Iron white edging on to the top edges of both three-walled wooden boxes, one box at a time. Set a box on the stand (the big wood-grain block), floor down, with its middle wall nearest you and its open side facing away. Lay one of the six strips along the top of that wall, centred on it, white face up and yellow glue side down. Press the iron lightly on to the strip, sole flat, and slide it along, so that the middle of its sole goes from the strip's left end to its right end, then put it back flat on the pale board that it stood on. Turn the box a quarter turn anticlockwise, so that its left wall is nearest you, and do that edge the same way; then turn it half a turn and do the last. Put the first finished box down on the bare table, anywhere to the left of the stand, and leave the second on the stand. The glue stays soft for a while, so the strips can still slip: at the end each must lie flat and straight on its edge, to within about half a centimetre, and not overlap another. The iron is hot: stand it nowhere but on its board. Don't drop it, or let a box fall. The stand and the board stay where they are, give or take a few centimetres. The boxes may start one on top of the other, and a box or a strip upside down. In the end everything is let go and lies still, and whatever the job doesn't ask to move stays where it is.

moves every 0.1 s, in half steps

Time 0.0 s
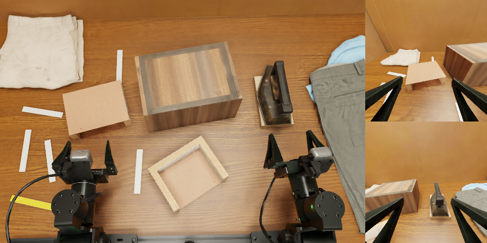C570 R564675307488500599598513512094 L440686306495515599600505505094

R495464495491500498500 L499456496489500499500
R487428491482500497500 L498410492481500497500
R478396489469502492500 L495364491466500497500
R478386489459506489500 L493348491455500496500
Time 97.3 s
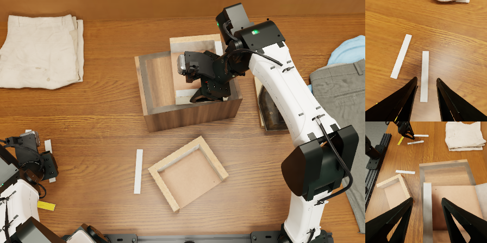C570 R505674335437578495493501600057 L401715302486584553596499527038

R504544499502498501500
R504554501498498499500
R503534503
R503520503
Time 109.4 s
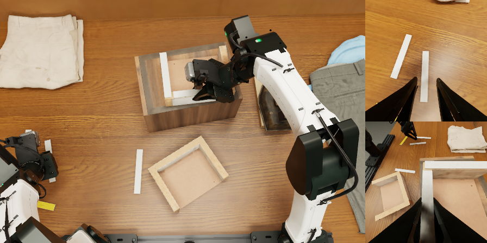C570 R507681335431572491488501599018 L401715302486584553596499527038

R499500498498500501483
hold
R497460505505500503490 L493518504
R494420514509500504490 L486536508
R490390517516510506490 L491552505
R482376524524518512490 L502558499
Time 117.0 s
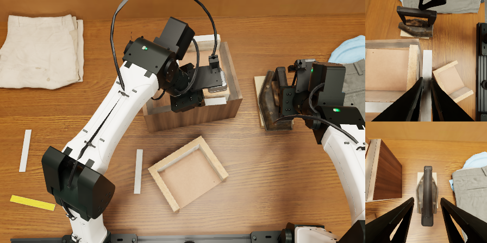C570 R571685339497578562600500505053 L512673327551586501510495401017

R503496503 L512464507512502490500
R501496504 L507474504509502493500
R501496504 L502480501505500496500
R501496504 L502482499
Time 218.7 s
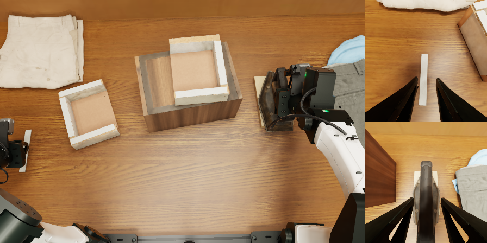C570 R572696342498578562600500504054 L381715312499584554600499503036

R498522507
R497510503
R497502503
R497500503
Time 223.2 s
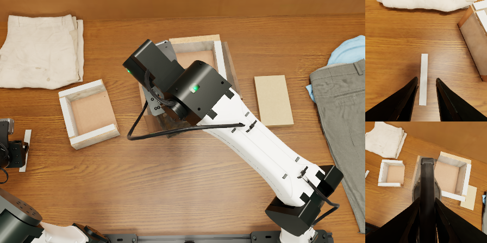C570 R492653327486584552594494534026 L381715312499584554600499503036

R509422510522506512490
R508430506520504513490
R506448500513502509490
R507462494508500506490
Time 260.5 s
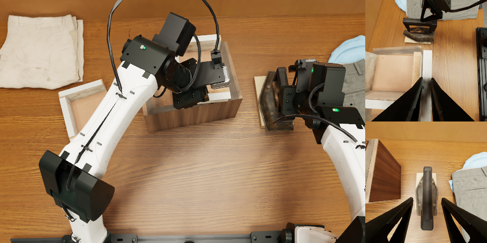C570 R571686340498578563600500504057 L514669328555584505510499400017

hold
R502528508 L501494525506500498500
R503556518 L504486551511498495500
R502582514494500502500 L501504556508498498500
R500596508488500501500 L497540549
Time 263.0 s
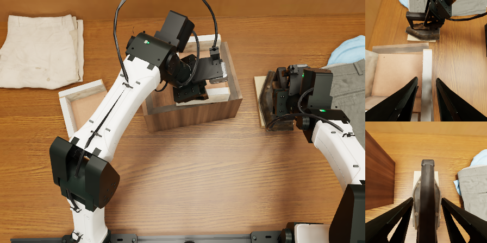C570 R572698344498578563600499505057 L514676335554584505510500400036

R500500500500500500460 L500506500
R500498500500500500460 L500514500
R500500500500500500464 L500522500
R500500500500500500474 L499526496
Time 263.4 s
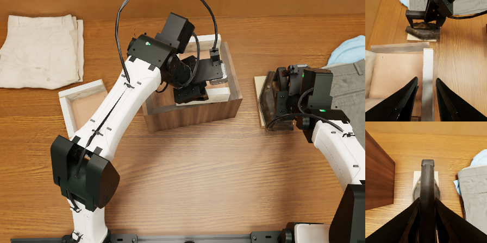C570 R572698344498578563600499505026 L514678336554584505510500400036

R500500500500500500474 L499516496
R500500500500500500474 L499506496
L499498498502500499478
L499498498502500499478
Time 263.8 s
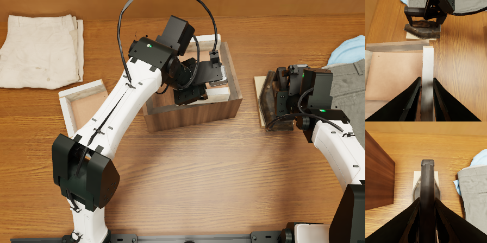C570 R572698344498578563600499505026 L514680335554584504510499400021

L499498496502500499490
L499496496
L497498497
L499498496
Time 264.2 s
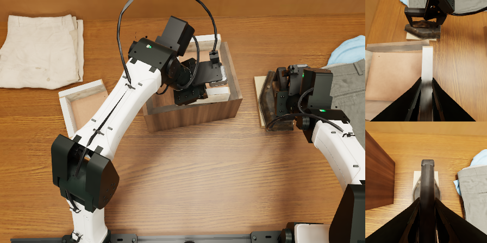C570 R572698344498578563600499505026 L514680335554584505510500400018

R501440512508500500490 L498498499500500500506
R503382524518500499490 L498498499
R501346525521500500490 L499498498500500500529
R500318531529500500490 L499498498500500500529
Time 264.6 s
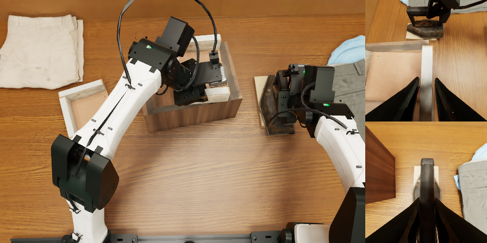C570 R572697340498584554600500504026 L514680335554584505510499400039

R486286537537500500490 L500494500500500500515
R471258545546500500490 L500492500
R453240555549500499490 L502448508507500496500
R437238555550498500490 L502404516513500494500
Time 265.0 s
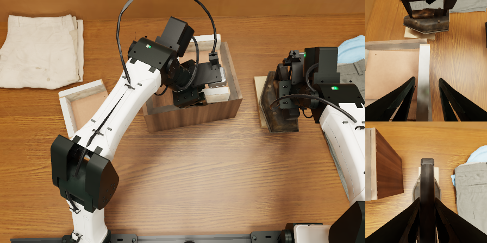C570 R567681340498587550600499506026 L513677334554584504509498400046

R429238545549500503490 L490378517516498491500
R431248536543502505490 L474386511513496494500
R435260529539504506490 L429438478505476495500
R439270526539506506490 L400472455506460490500
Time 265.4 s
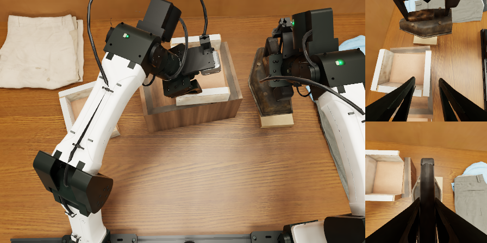C570 R554656342496586551599499510026 L506662333556582513515505401046

R426284517540504508490 L375494431501444489500
R412294506541502507490 L368492431501434487500
R390336492540498510490 L368500437501430487500
R376376479539494512490 L367512442497428488500
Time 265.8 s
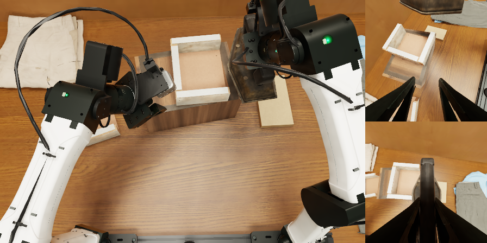C570 R536638342494584554599497516026 L484660320555576534546507411046

R379426461530494510490 L368516444497426488500
R388458448524494510490 L368514446499426488500
R390480456521496507490 L376510450501430487500
R389492467520496505490 L381510453501436487500
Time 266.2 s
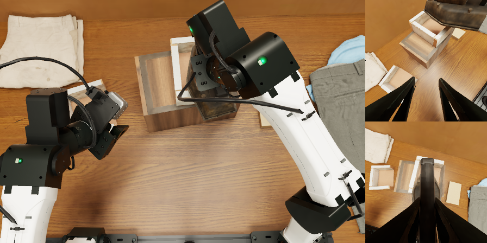C570 R512645333488585551596496528026 L462661310542571556576506436046

R395474473525498508490 L408518470495450489500
R400470483526498511490 L437526482491466490500
R433460490526502511490 L474522495489482491500
R460448497526506511490 L491516498492492492500
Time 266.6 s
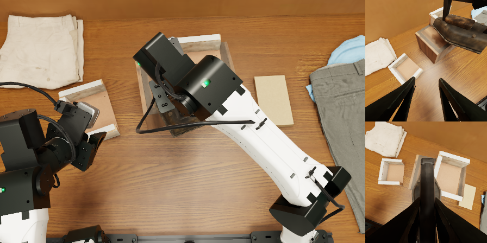C570 R494652327485586549593496537026 L451662306533570563587504451046

R491432507526510511490 L500510500494496493500
R506426515526512511490 L501510502495496495500
R511424518527510513490 L501510502493496496500
R511424518527510513490 L499510502495496495500
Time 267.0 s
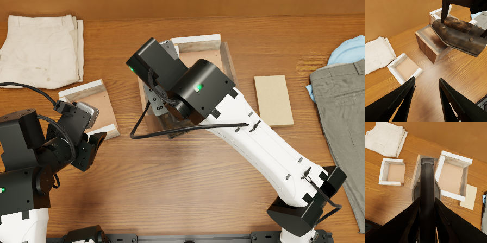C570 R492653327485585550593495536026 L451663306533570563587502451046

R511424516525510514490 L499508502495498497500
R511424516525510514490 L499506502
R510426514524508512490
R508430508520506511490
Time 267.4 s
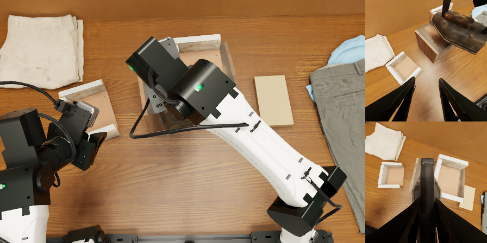C570 R493651329486583554594494533026 L451664306534571561588500452046

R509438504518504512490
R508452498513502509490
R507470494505500505490
R504484493
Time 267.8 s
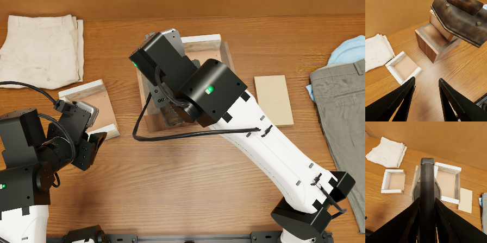C570 R494644329484579560595496531026 L451664306534572561588500452046

R498496494
R499500496
hold
hold
hold
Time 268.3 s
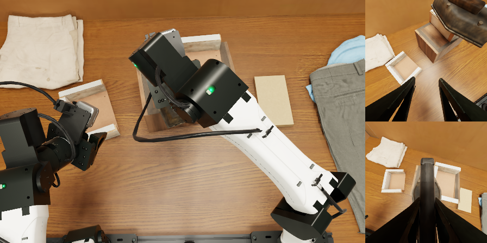C570 R494644329484579560595496531026 L451664306534572561588500452046

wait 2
R502514491501500504490
R503528482504500507490
R505544482
R505562482
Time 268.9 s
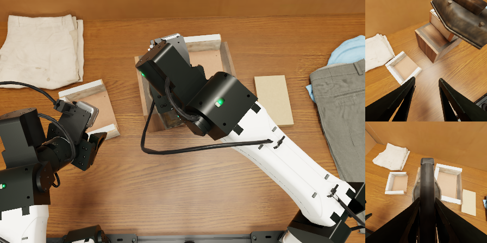C570 R494644327479575563595500532026 L451664306534572561588500452046

R499584496491502490490
R491598507490502486490
R493582504490502488490
R497560503493502490490
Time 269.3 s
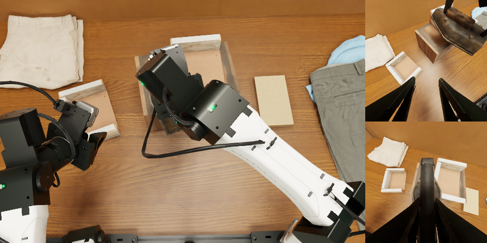C570 R494652327481577561595499532026 L451663306534571561588500452046

R497546503493502491490
R497542505496502493490
R497542505496502493490
R497542505496502493490
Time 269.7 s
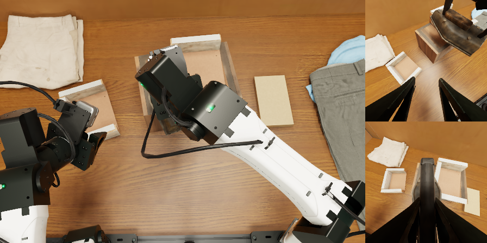C570 R493653327481577561595499531026 L451663306534571561588500452046

R501538502493502491490
R501528502496502493490
R499520504
R499524504496500495490
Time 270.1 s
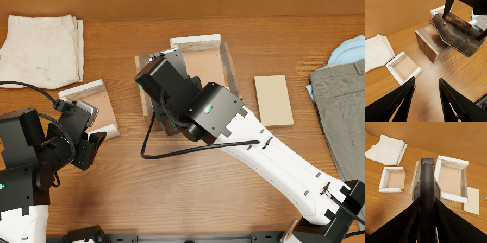C570 R493654327482577561595498531026 L451663306534571561588500452046

R499528504
R499526504
R500526500495500495490
R499526498495498495490
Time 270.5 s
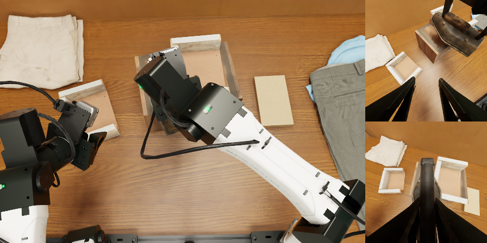C570 R493654327482576562595498530026 L451663306534571561588500452046

R500526500495498495490
R502526499495498495490
R501526498493498496490
R501526498493498496490
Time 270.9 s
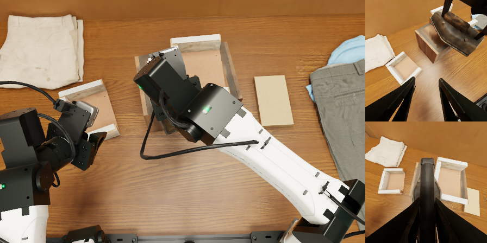C570 R493654327482576563595498530026 L451663306534571561588500452046

R501526496493498496490
R498526494493498496490
R498526494493498496490
R498524494493498496490
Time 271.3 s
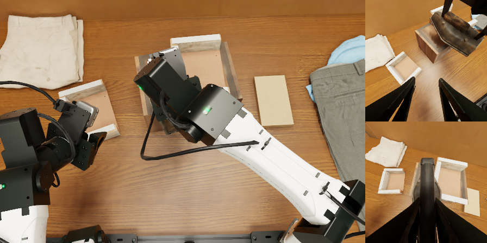C570 R493654327482576563595497530026 L451663306534571561588500452046

R514514498493498496490
R529504500493498496490
R545500504493498496490
R560496506493500496490
R573496509495502495490
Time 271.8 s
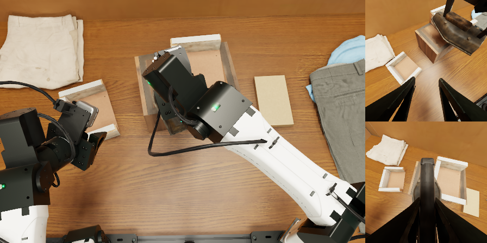C570 R496654328480577560594499533026 L451663306534571561588500452046

R578496511496504495490
R580498511499504496490
R576498512
R574498512
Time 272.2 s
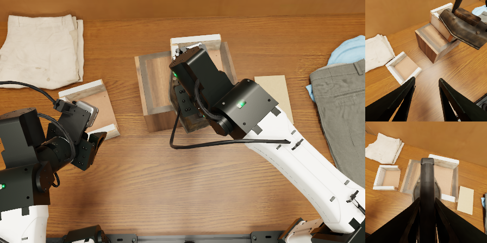C570 R506654329480578560594499533026 L451663306534571561588500452046

R574498512499504496490
R574498512499504496490
R574498512501504496490
R574500510
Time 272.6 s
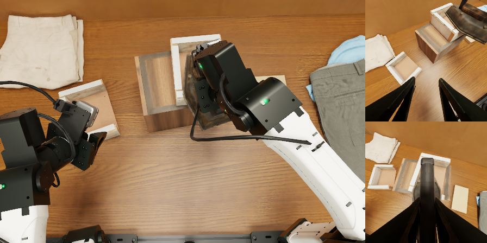C570 R515654331480578560594499533026 L451663306534571561588500452046

R573500509
R572500507
R572500507
R572500507
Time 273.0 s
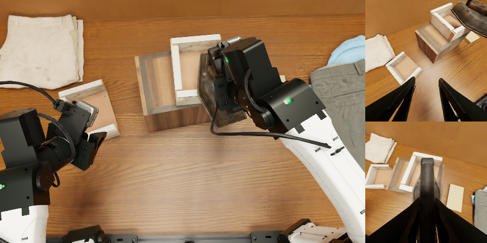C570 R524654332480578560595500532026 L451663306534571561588500452046

R572500507498502494490
R570500505500502494490
R566500504500502492490
R548498501502502491490
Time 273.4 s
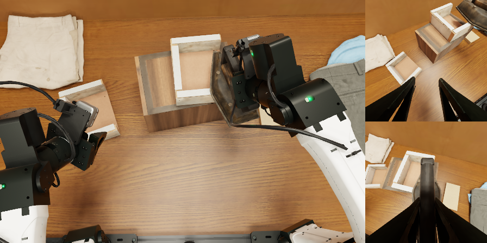C570 R532654333479578559595502532026 L451663306534571561588500452046

R534498501502500491490
R525498499502500491490
R525498499502502491490
R525498499502502491490
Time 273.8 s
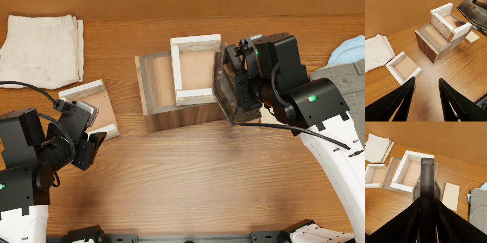C570 R533654333478578559595502533026 L451663306534571561588500452046

R523498500502502491490
R521498500502504491490
R518498499502504491490
R515498500500504494490
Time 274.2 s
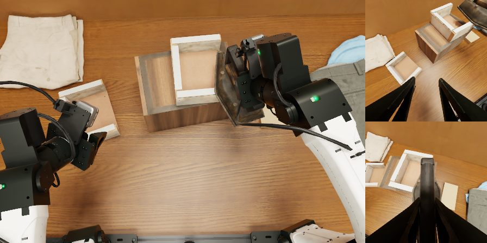C570 R535654333480578559594500533026 L451663306534571561588500452046

R513498501501504496490
R509498502
R505498503
R505498503
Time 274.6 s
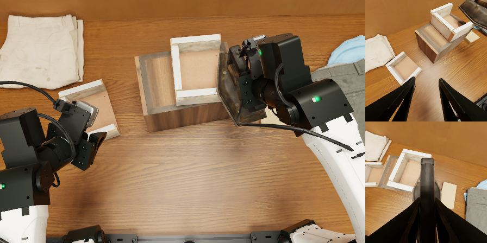C570 R536654333481578559595499532026 L451663306534571561588500452046

R503498503
R502498501
R502452506506502500490
R500408508511502503490
R523378500518502505490
R531356493529500515490
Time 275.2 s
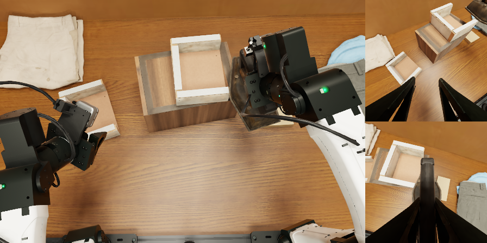C570 R543652330491584554596492527026 L451663306534571561588500452046

R548418509529506521490
R555486526527510522490
R557536534523510523490
R551566527514508521490
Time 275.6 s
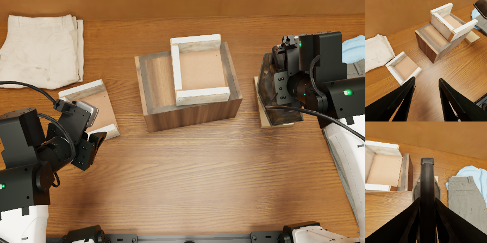C570 R561661334501583556599490513026 L451663306534571561588500452046

R536570533515504523490
R526562540524502525490
R511550545525500524490
R499550540521496523490
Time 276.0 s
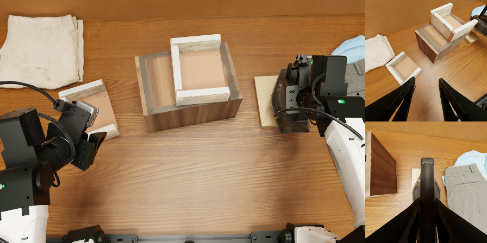C570 R575683336508583555599490501026 L451663306534571561588500452046

R477532536519492524490
R463516537521488523490
R453480538525486522490
R451454541527486522490
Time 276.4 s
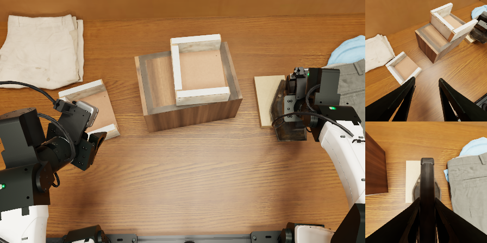C570 R577694335508585552600491500026 L451663306534571561588500452046

R454440542527486522490
R454438544529486521490
R454436544529488521490
R454436544529488521490
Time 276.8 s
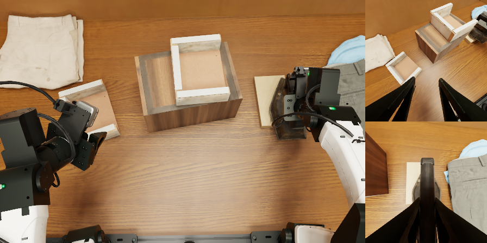C570 R576694337507584554600491501026 L451663306534571561588500452046

R456442537524488520490
R464448527519490517490
R469452523516492514490
R475454522515492510490
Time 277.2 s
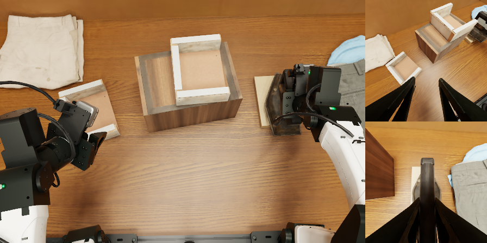C570 R573691339501582558600497503026 L451663306534571561588500452046

R483460519512494507490
R489472511509496504490
R495490504
hold
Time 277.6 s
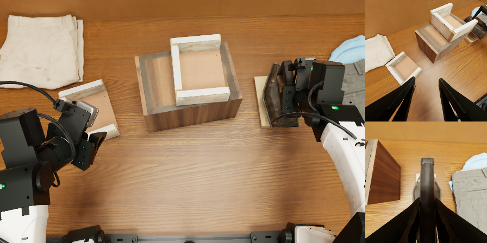C570 R571686341498578563600499505026 L451663306534571561588500452046

R501508498
R501508498
R501530498
R501552498
R501566496
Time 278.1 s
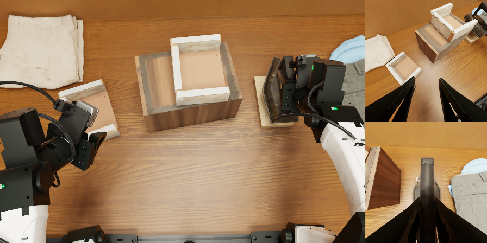C570 R572685344498574568600499505026 L451663306534571561588500452046

R501588481484500500490
R501602473475500501490
R500602477477500500490
R500596479479500500490
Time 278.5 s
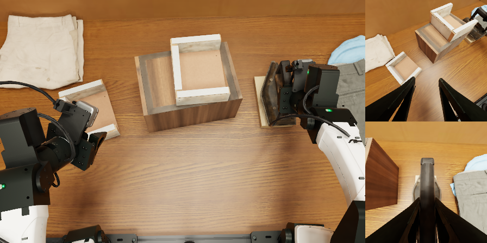C570 R572691344498575566600499505026 L451663306534571561588500452046

R501588481482500501490
R500576479482500501490
R501568475482500501490
R501560475484500500490
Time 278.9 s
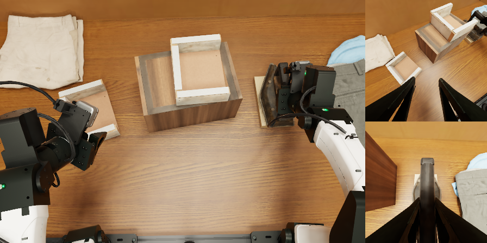C570 R572695344498576565600499505026 L451663306534571561588500452046

R501558475484500500490
R501558475484500500490
R501558475484500500490
R502552477485500500490
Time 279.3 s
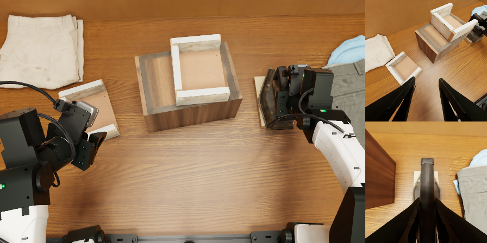C570 R572698343498578563600499504026 L451663306534571561588500452046

R501532483490500501490
R501530483491500498490
R500530484491500498490
R500528484489500499490
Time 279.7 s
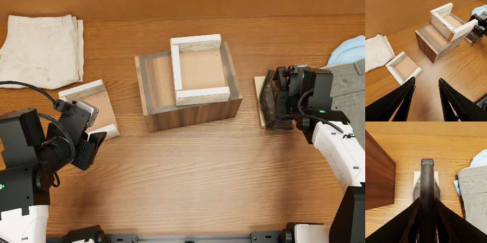C570 R571698344498577563600500504026 L451663306534571561588500452046

R501528483489500499490
R501526483489500499490
R501526483489500499490
R502524485489500499490
R502524485491500498490
R500524485491500498490
R502524485491500498490
R501516489491500498529
R501506496491500498529
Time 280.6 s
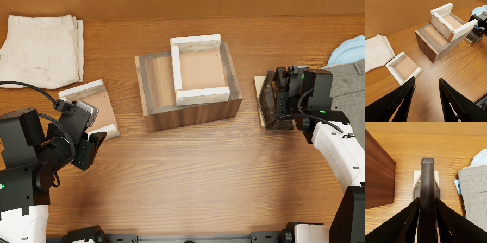C570 R571699342497579561600500505042 L451663306534571561588500452046

R501504498492500500522
R503490510
R503424524514502498500
R504364536524500497500
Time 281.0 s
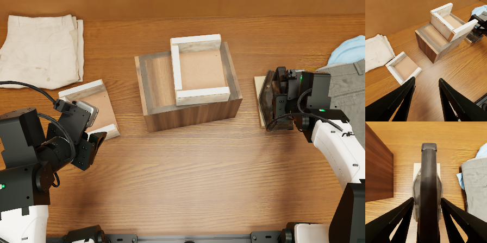C570 R571700340497583556600500505054 L451663306534571561588500452046

R506334521529502498500
R506328500529502498500
R506344476520502498500
R505352474516500500500
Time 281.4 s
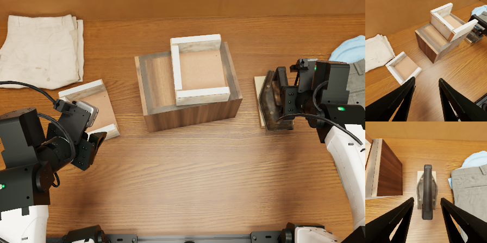C570 R571681336497580560600499505054 L451663306534571561588500452046

R505400480508500500500
R503448482500502500500
R502476491
R503474503
